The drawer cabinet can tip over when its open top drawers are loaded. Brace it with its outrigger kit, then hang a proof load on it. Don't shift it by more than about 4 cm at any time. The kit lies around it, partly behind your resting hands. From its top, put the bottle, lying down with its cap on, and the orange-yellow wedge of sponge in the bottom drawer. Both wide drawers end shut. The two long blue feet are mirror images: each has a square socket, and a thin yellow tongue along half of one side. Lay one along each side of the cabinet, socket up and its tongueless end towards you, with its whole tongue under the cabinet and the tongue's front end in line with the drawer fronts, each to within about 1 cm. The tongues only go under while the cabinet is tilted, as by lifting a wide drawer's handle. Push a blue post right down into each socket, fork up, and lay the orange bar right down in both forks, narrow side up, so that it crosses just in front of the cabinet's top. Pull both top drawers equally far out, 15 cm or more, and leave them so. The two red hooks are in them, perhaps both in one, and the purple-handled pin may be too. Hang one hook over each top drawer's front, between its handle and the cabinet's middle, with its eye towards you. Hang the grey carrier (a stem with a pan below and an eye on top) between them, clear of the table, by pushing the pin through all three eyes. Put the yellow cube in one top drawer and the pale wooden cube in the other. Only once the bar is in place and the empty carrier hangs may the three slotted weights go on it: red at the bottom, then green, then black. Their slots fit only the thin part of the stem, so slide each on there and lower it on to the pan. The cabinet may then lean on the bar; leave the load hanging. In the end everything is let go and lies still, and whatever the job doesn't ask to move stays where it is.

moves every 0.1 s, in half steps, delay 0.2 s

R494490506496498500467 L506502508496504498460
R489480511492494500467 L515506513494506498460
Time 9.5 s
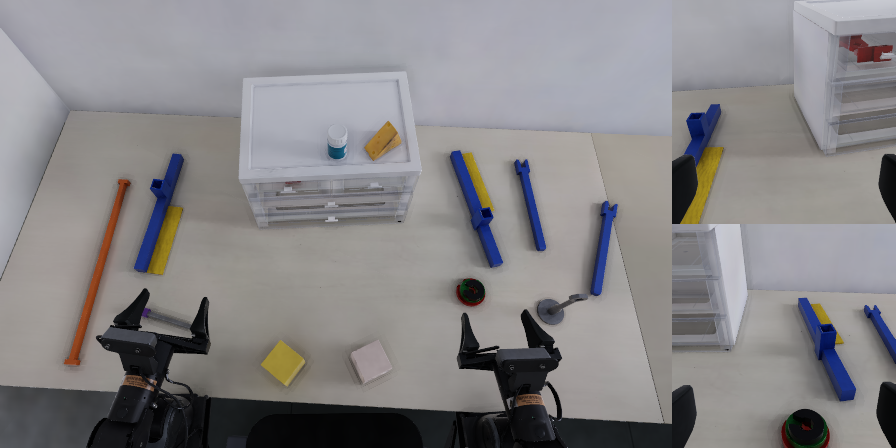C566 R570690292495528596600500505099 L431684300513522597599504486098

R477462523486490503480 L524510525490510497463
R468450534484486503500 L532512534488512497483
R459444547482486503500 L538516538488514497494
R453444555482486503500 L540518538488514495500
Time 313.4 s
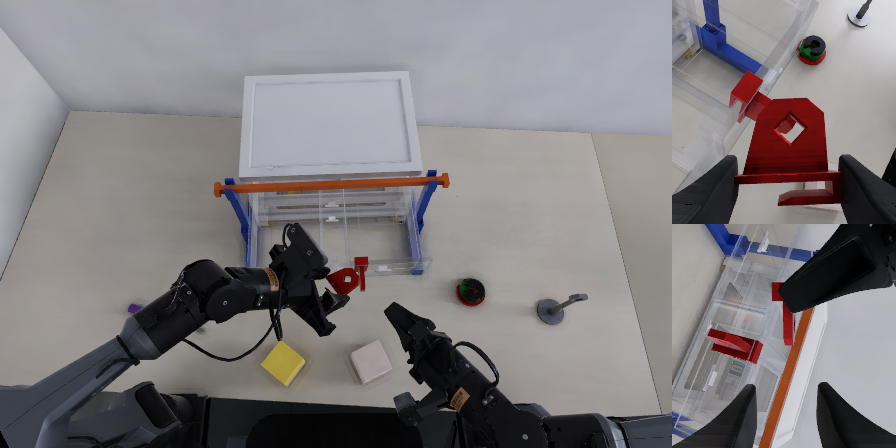C566 R522662287444535575464408516031 L502669298568571520545481413053

R502494500502496500500 L525486480499520488490
R502494500 L521488483499516490490
R502496498 L517488487498512492490
R502496498500496500500 L515488489498512492490
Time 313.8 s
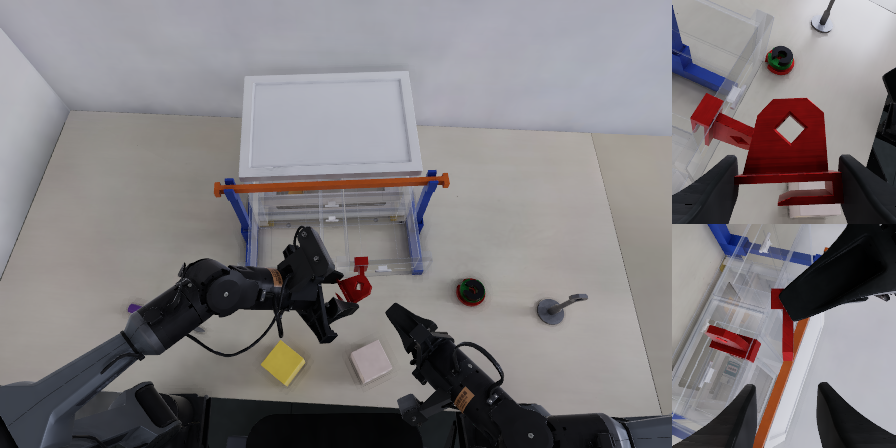C566 R522661287443534574462408513031 L505668295573567513535480408053

R502496498 L515486489497512490490
R502494498 L515484489497510490490
R502494500 L514482493497508490490
R502494500 L510484495498506492490
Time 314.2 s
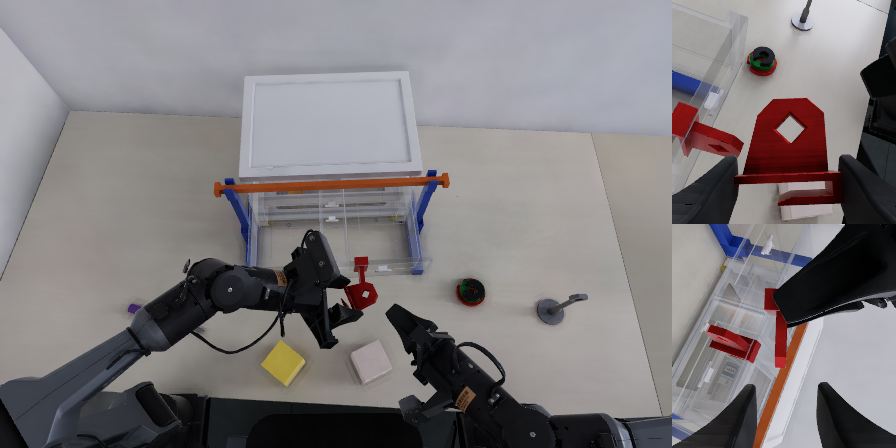C566 R522662287442535574461409512031 L507669293575566507527479406053

R500492500 L510484497498504492490
R500494500 L510482497498502494490
R500494500 L508482500498500494490
R500494500 L506482502498500494490
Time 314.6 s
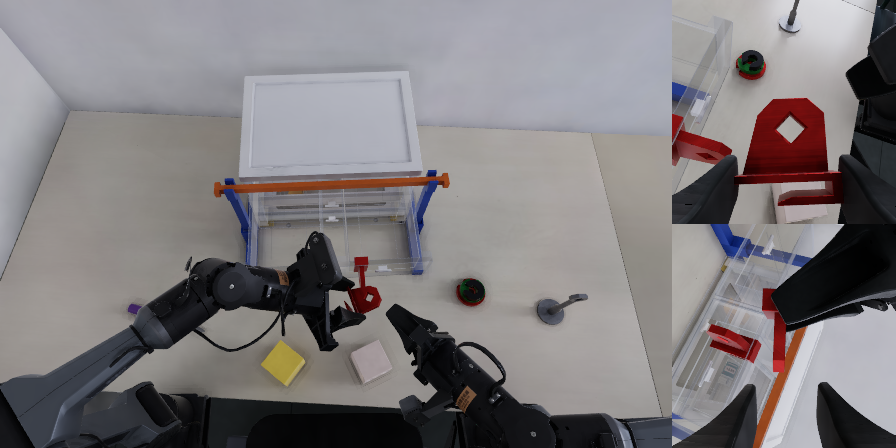C566 R522662287442535574461409512031 L508669292576565504524478405053

R500494500 L504482502498500494490
R502494500 L504482502498500494490
R502494500 L504482502498498494490
R502494500 L506482504498498494490
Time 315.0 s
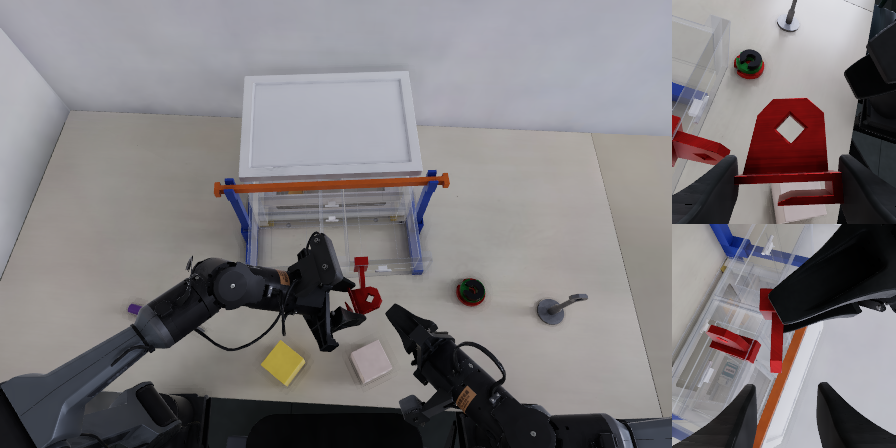C566 R522662287442535574461409513031 L508669292576565504523478405053

R500494500 L506482504498498494490
R500494500 L504480504498498494490
R500494500 L504480504498498494490
R500494500 L504480504498498494490
R500494500 L504480504498498494490
R500494500 L504480504498498494490
R500494500 L504480504498498494490
R500494500 L504484504498498494490
R500494498 L504490502
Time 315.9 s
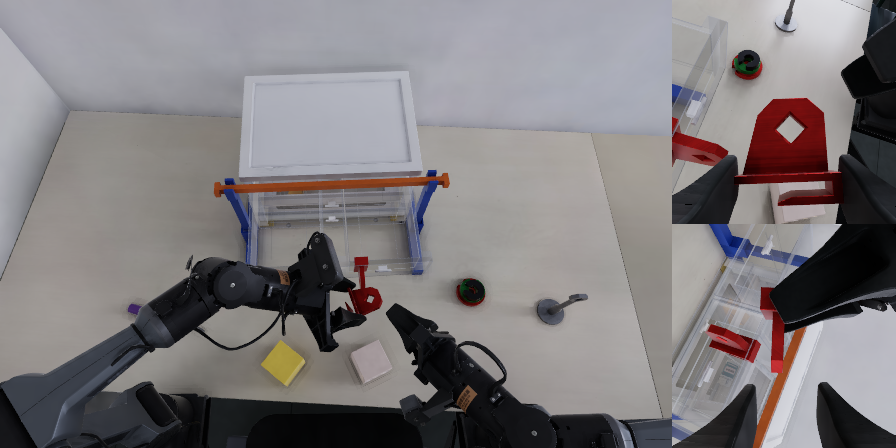C566 R522662287442535574461409513031 L509668292576564503523478405053

R500494500 L502494500
R500494500
R500494500
R500494500
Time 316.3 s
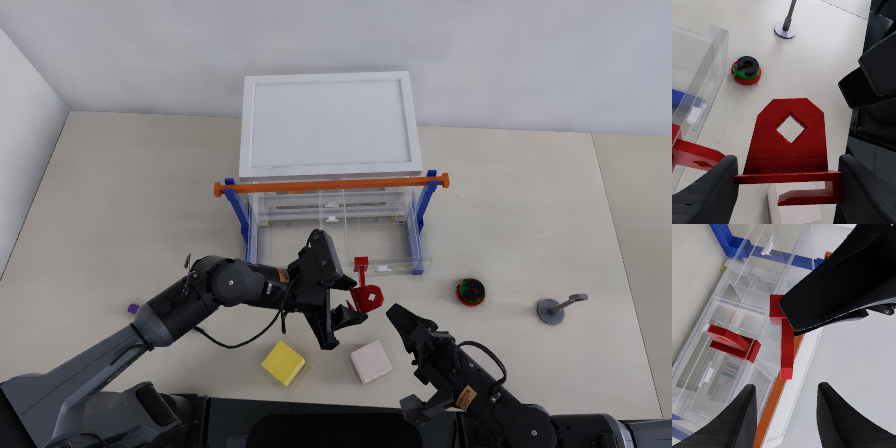C566 R522661287442535574461409513031 L509667292577563503523477406053

R500494500
R500494498
R500494498
R500494500
R502496500
R500496500
R496498504
R491500509
R483506517
R475512524498496500500
R468516530
R462520532498494500500
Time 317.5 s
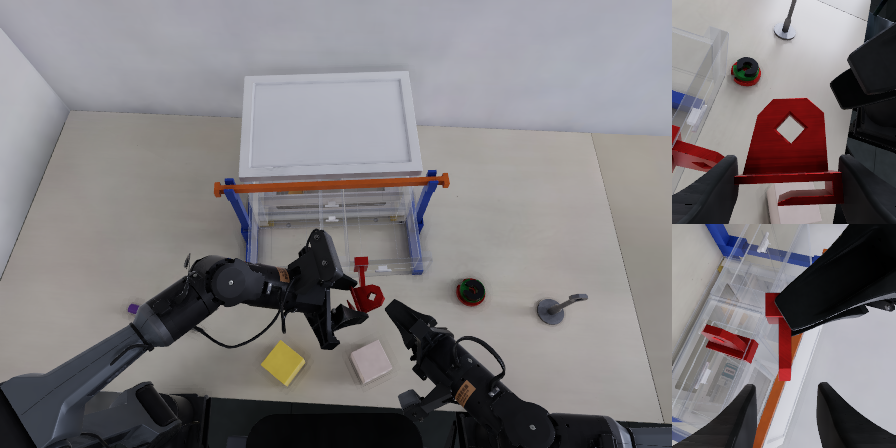C566 R521662289442535574463408514031 L509667292577563503523477406053

R466518528
R471516524
R481512515
R487508511
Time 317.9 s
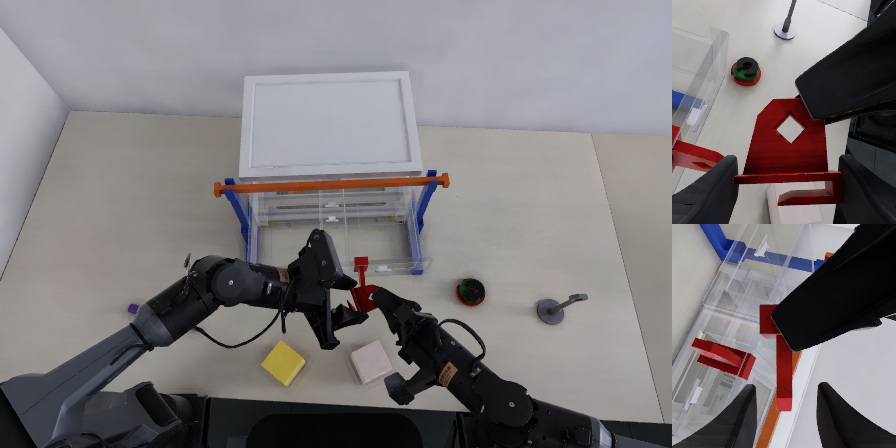C566 R516664294440535572463408514031 L509667292577563503523477406053

R490506507
R494506504
R496504502498500500469
R498502502498500500469
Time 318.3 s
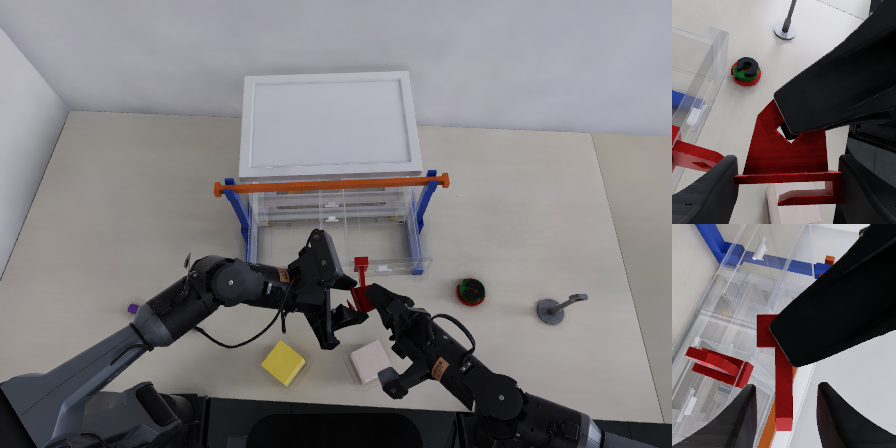C566 R515665295440535572463408514031 L509667292577563503523477406053

R498504502498500500483
R496502500500498498493
R496502500500500498493
R496502500500500498493
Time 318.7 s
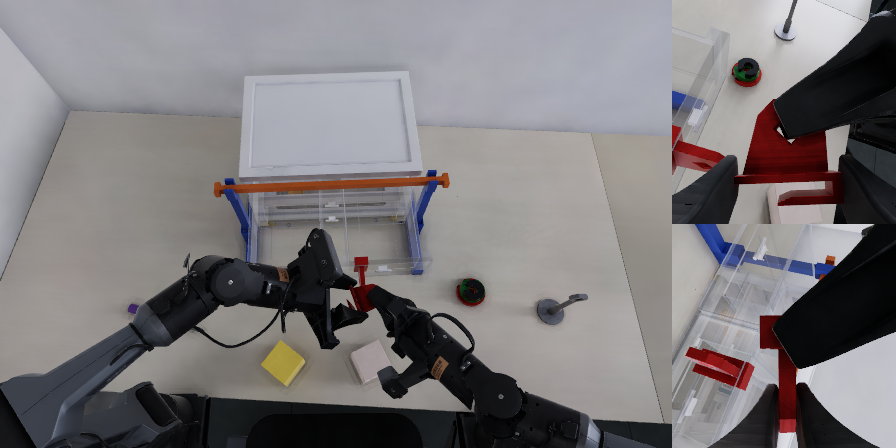C566 R515665296440535572463408514008 L509667292578563503523477406053

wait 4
L500502500500500500514
L500502500500500500509
L500502500500500500508
hold
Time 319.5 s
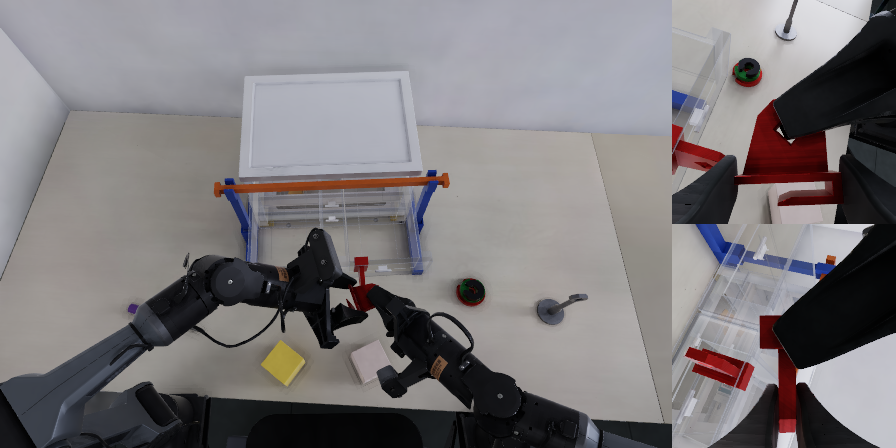C566 R514666296440536572462409514008 L509667293578563503523477406062

R502496502
R502496502
R502496502
R502496500
R502496500 L478486499
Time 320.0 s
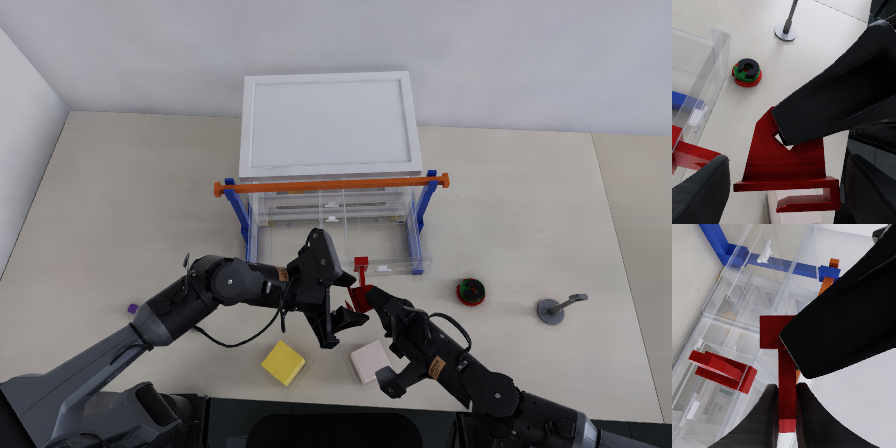C566 R514666296440536571462409514008 L509667293578563503523476406062

L458472499
R500496504494504506493 L434480502502488506469
R498494506491506509493 L418498505503478514469
R496494506491506511493 L428514508503476516482
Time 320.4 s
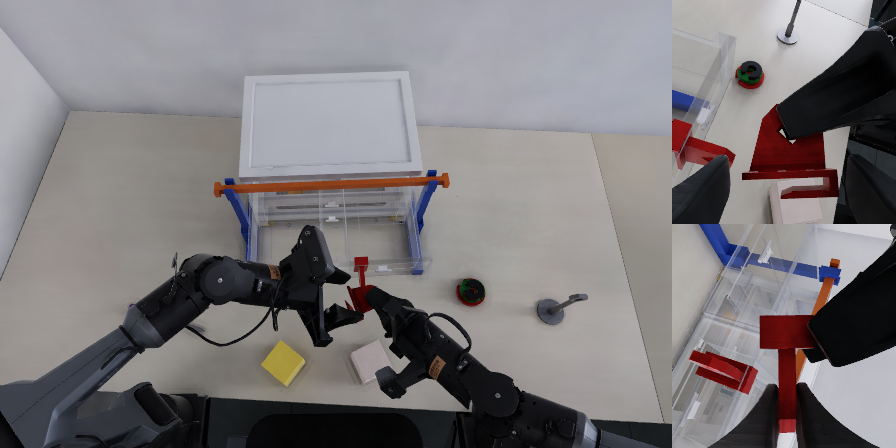C566 R514666296440536571462409515008 L504663293578562505524477406049

R497494510485512515493 L427530512503472518500
R497494512479518519493 L423540517505466518500
R497494512481516519493 L435534516505470514500
R497494512477518521493 L431532522507466512500
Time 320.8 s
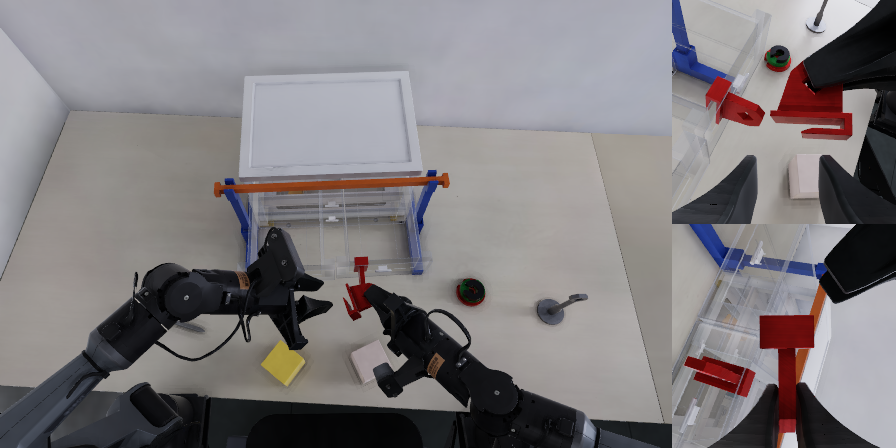C566 R513665296441537571469408522008 L492664294572568517539482410032

R495496514475520524493 L423530527511462509500
R497496512477518519493 L433526524508468507500
R499496514477522521493 L431524524512466505500
R497496514473524524493 L425522525514462505500
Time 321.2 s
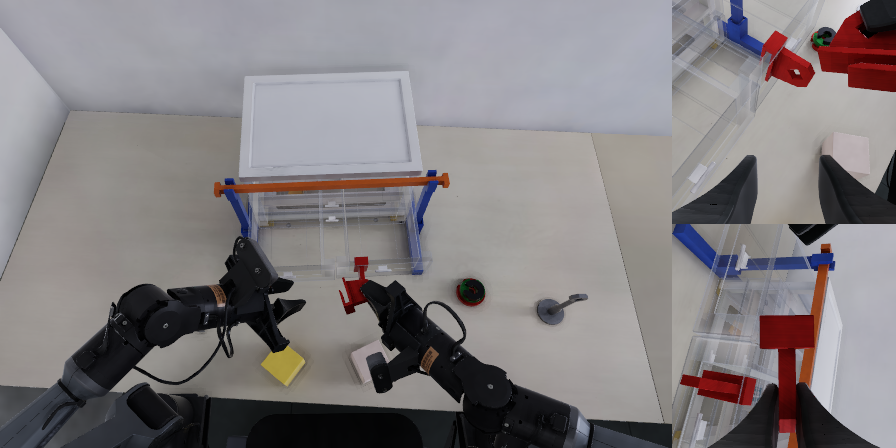C566 R512665298443540572481409536008 L481669296564570532556487418032

R499496512479520519493 L437518522512468505500
R497496512477520521493 L431518522514466503500
R493498510473522524493 L423518523518464501500
R494498508479518521493 L439514520516470499500
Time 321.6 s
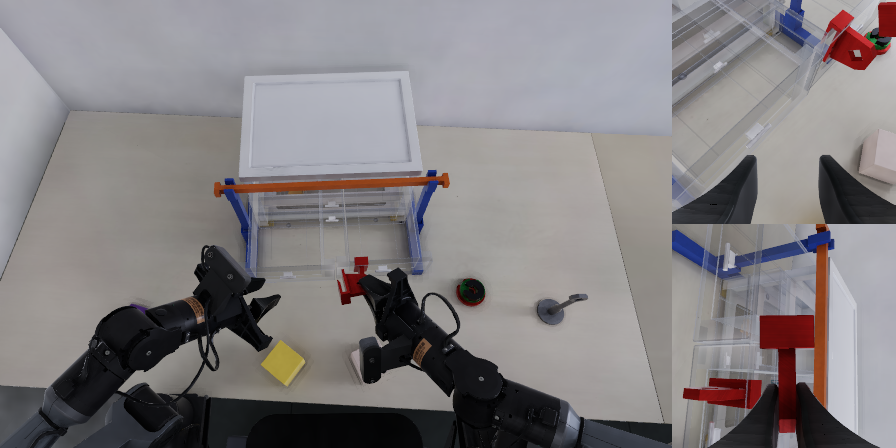C566 R511665300447543573494412548008 L471671298556569547569493428032

R494498508475520522493 L439514520518470499500
R493500510473524524493 L437510520520470497500
R489500511470528528493 L443510518520472497500
R489502511468530530493 L453508515516478497500
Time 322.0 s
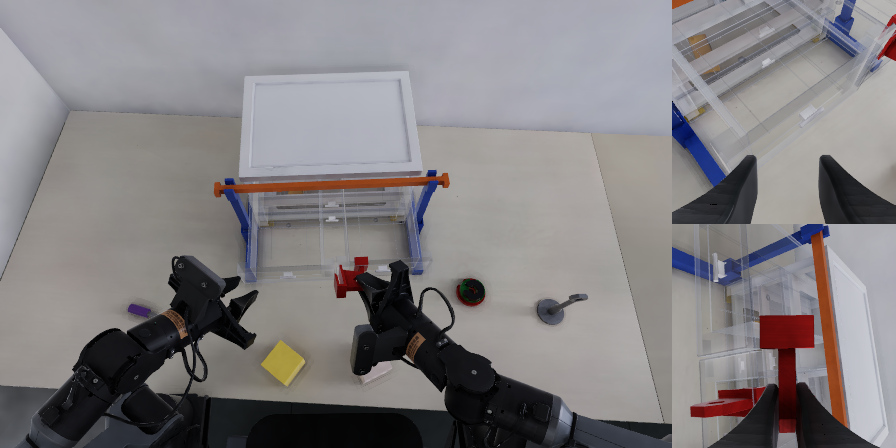C566 R510664301450547572509420559008 L461674300547563561580498440032

R489502509466530530493 L471502512512486497500
R486502507466528530493 L482502507510492499500
R486502505466528530493 L492502506506496500500
R486504505468530530493 L496502504
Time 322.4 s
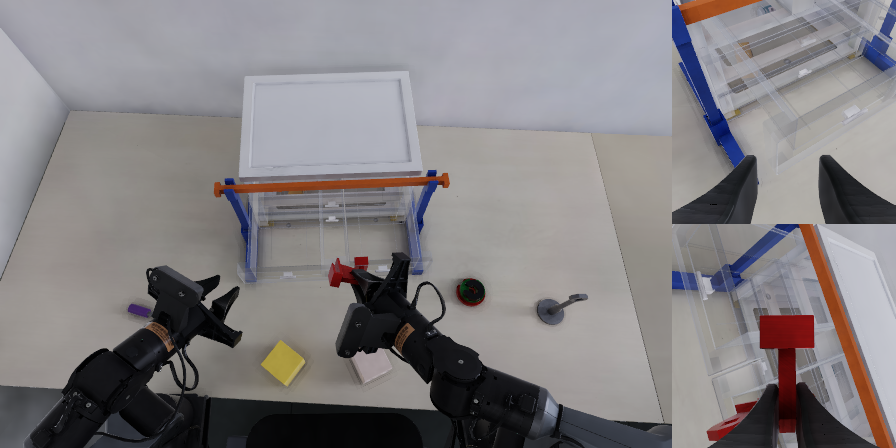C566 R508665303454553571531434569008 L455674301542558570586500449032

R486506505468530530493 L500500504
R486506503468532528493
R484506501466530528493
R484506501466532528493
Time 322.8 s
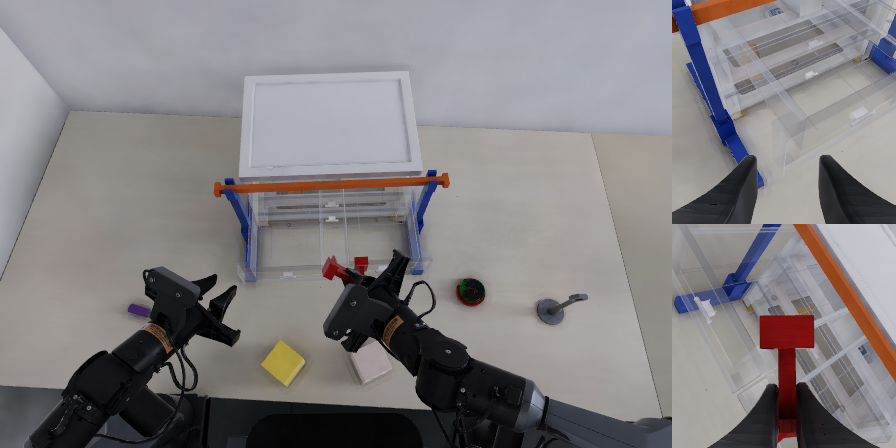C566 R505666303457558569551453572008 L454674302541557571587500450032

R482508499468530528493
R482508499468532526493
R482508497468532526493
R482508495468532526493
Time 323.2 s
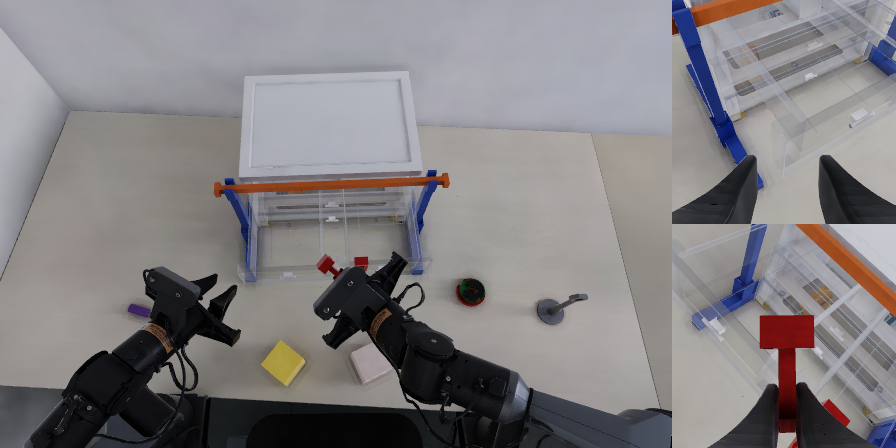C566 R502668303459564565568474568008 L454674302541557571587500450032

R480510495466532526493
R478510493465532524493
R477510491465532524493
R477510491467532524493
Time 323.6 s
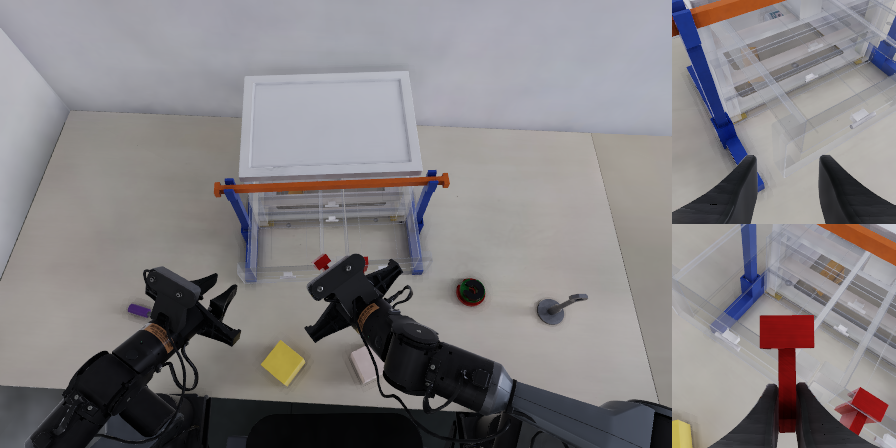C566 R498670302461571559581496558008 L454674302541556572587501450032

R477510489467532524493
R475510489467534522493
R475510487465534522493
R475510485465534520493
